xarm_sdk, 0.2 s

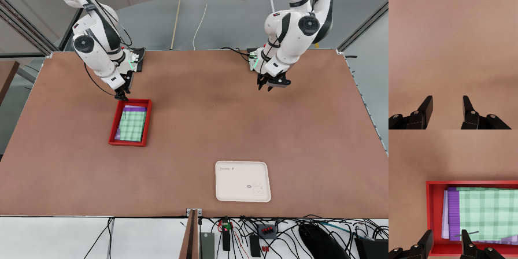R 353 -377 192, -1 0 -100, 100 -4 -1, 46. L 335 396 233, 1 0 -100, -16 -99 0, 46. Camera 825 23 939, -33 -1 -94, 0 100 -2
right.set_servo_cartesian([352.7, -376.9, 191.8, -179.7, 0.1, 88.0])
right.set_gripper_position(439)
left.set_servo_cartesian([335.2, 395.7, 233.4, -180.0, -0.3, -9.1])
left.set_gripper_position(441)

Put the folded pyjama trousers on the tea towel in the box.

right.set_servo_cartesian([351.8, -379.9, 198.1, -180.0, 0.1, 87.5])
right.set_gripper_position(440)
left.set_servo_cartesian([335.3, 395.6, 233.6, -180.0, -0.3, -9.2])
left.set_gripper_position(443)
